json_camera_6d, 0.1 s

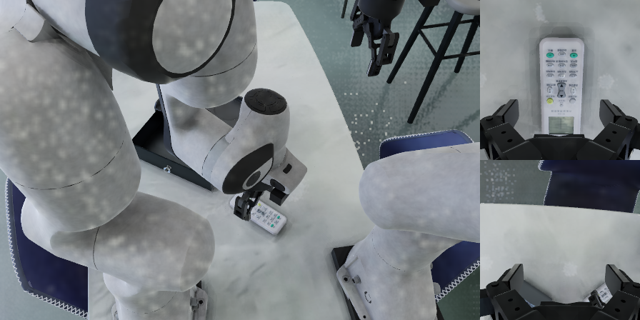R 246 -203 766, 1 59 81, 18 79 -58, 85. L 40 97 882, 0 58 81, -59 65 -47, 85. Camera 816, 0 -59 -81
{"right": {"position": [0.246, -0.203, 0.766], "rotation": [0.984, -0.149, 0.099, 0.179, 0.791, -0.585], "gripper": 0.085}, "left": {"position": [0.040, 0.097, 0.882], "rotation": [0.805, 0.484, -0.345, -0.594, 0.651, -0.472], "gripper": 0.085}}

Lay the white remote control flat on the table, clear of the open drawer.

{"right": {"position": [0.246, -0.203, 0.766], "rotation": [0.984, -0.149, 0.099, 0.179, 0.791, -0.585], "gripper": 0.085}, "left": {"position": [0.038, 0.066, 0.847], "rotation": [0.802, 0.485, -0.348, -0.597, 0.646, -0.476], "gripper": 0.085}}
